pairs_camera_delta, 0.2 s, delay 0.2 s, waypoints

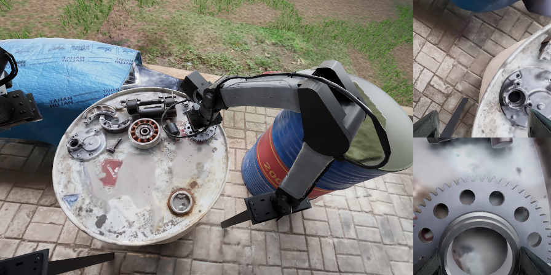R -21 -48 692, -20 23 95, 90 -33 27, 57. L -467 -43 479, -32 17 93, 86 -37 36, 68. Camera 613, 12 -48 -87

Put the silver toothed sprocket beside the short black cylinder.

R: position x=-10 y=-8 z=+3 rotation rx=+2.9 ry=-2.9 rz=+2.0 grip=-42 | L: position x=-4 y=-10 z=-17 rotation rx=+2.6 ry=-1.0 rz=-0.8 grip=+1
